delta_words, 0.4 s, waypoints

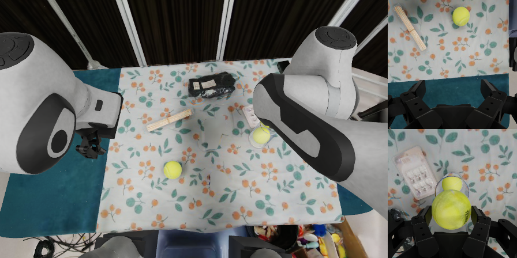R 245 625 287, 0 100 0, -8 0 -100, 60. L -235 531 191, -2 100 3, -10 3 -99, 85. Camera 851, -1 93 36, 100 1 0

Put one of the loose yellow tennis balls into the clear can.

R right 13 down 1 near 4 tipaway 0 close 40
